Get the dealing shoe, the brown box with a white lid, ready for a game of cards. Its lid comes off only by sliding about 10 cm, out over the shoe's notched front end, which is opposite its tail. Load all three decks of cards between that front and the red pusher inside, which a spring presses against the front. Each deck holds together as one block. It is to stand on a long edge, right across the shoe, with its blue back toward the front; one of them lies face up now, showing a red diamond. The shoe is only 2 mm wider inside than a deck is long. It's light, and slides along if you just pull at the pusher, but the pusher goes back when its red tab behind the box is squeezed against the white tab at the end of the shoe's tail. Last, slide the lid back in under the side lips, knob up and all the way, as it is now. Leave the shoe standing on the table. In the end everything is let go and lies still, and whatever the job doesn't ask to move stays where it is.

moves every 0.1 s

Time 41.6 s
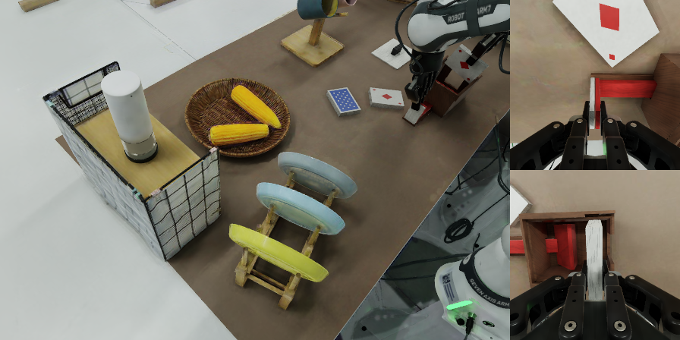C555 R664650460489599511575501566018e782546436 L624668429521595479573500569014e639549340

R498501499498498498490 L503503496
L503503496
L503503496
L503503496
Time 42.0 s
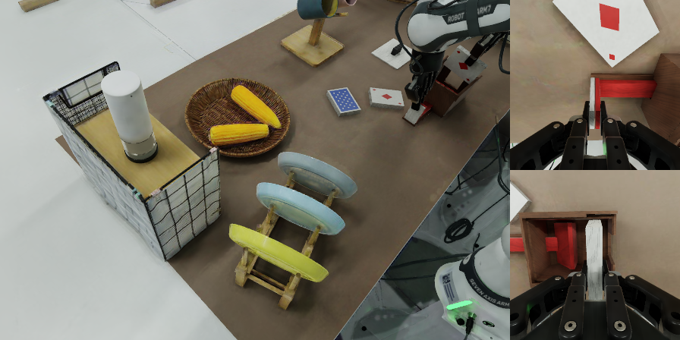C555 R663651460491599509574501567018e781546438 L624668429521595479573500569014e639549340

L503503496
L503503496
L503503496
L503503496
R502501499 L503503496
R502503498 L503503496
R502505498 L503503496
R503508498500502500490 L503503496
R503510498 L503503496
R503511498499502499490 L503503496
R502513499497502497490 L503503496
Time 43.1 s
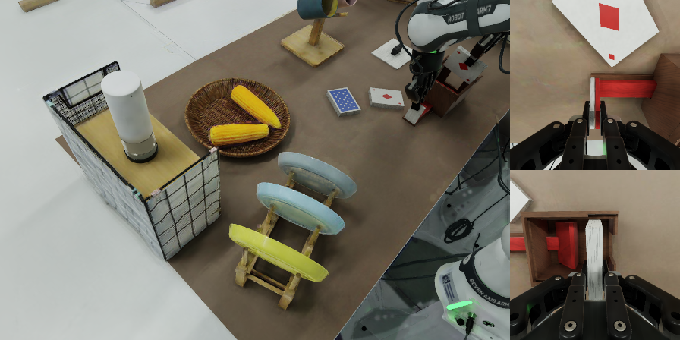C555 R663651460491599508574501567018e780545438 L624668429521595479573500569014e639549340

R501515500495502495490 L503503496
R500515502493502494490 L503503496
R498514503492500492490 L503503496
R496514504493499493490 L503503496
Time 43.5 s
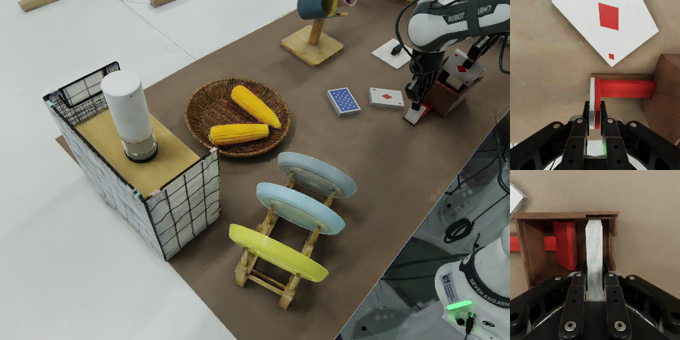C555 R663654460495600503575501566018e777545440 L624668429521595479573499568014e639549340

R495515504494498494490 L503503496
R495517504496498496490 L503503496
R495518504498498498490 L503503496
R496520505 L503503496
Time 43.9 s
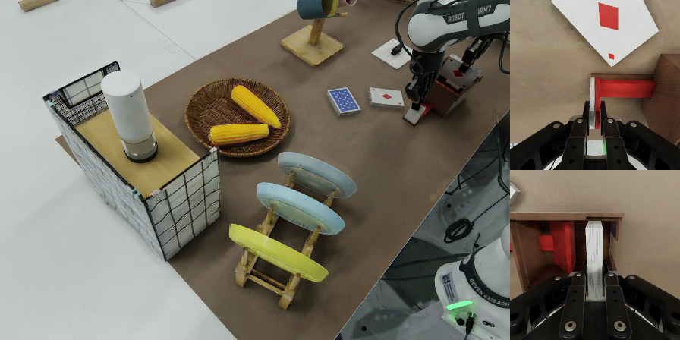C555 R663658460500600499573501568018e771544444 L624668429521595479573499568014e639549340

R496522505 L502503496
R496519505 L502503496
R497519505 L502503496
R497517505 L502503496
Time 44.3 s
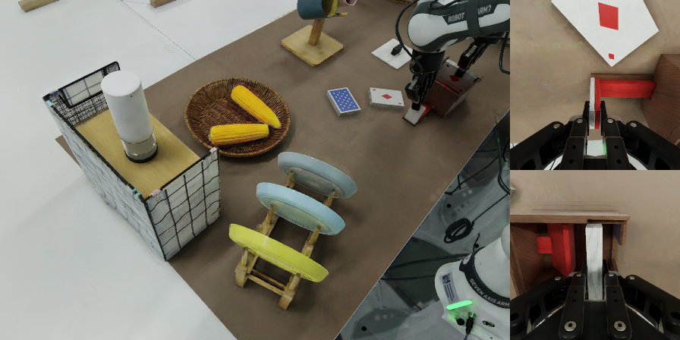C555 R662662460501600498573501568018e768544445 L624668429521595479573499568014e639549340

R498516505502499502490 L502503496
R498513506503499502490 L502503496
R498513506503499502490 L502503496
R498513505503499502490 L502503496
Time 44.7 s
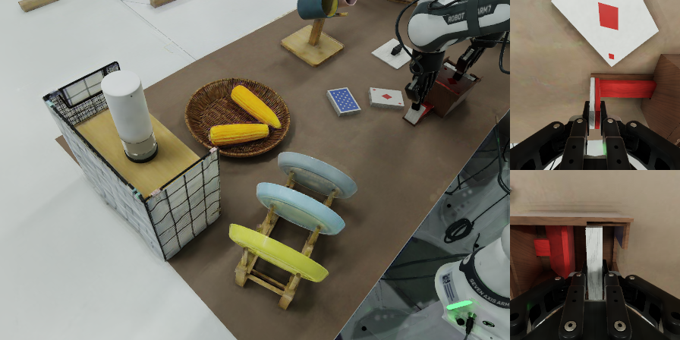C555 R662665460500600497573502568018e767544446 L624668429521595479573499568014e639549340

R498512506503499502490 L502503496
R499512506503499502490 L502503496
R499512506503499502490 L502503496
R499510506503499502490 L502503496
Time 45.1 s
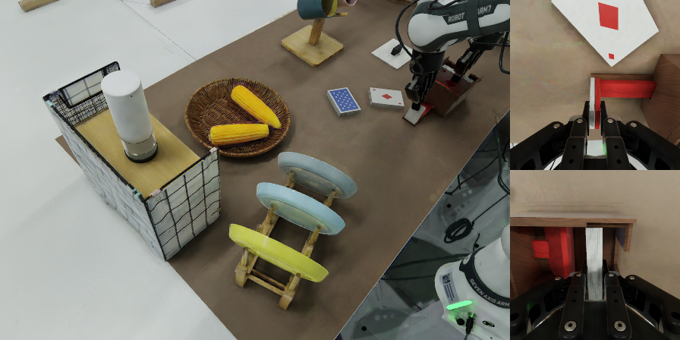C555 R662667460500600497573502568018e766544447 L624668429521595479573499568014e639549340

R499508506503499502490 L502503496
R499506506503499501490 L502503496
R499505506503499501490 L502503496
R499505506503499501490 L502503496
R499505506503499501490 L502503496
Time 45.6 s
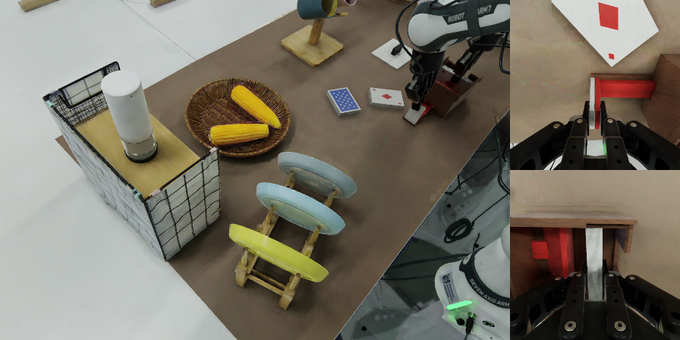C555 R662668460500600498573502569018e765544447 L624668429521595479573499568014e639549340

R499505506503500501490 L502503496
R499504505 L502503496
R499502504 L502502496
R498500504 L502502496
